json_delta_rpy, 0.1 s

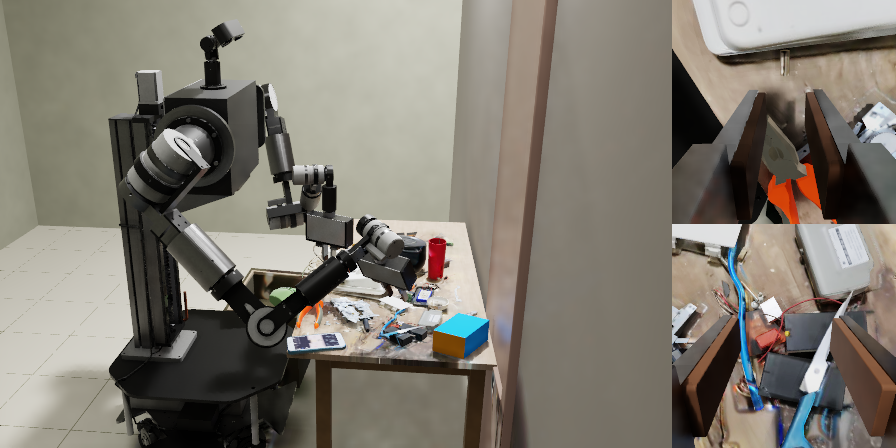R 517 -151 124, 26 48 -84, 86 -50 -2, 39. L 305 84 93, -1 0 -100, 92 -40 -1, 16. Camera 529 -1771 913, -10 93 -34, 99 11 0

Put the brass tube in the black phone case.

{"right": {"position": {"x": -7.3, "y": -9.6, "z": 1.3}, "rotation": {"roll": -0.3, "pitch": -0.5, "yaw": 0.2}, "grip": 0.54}, "left": {"grip": 0.23}}
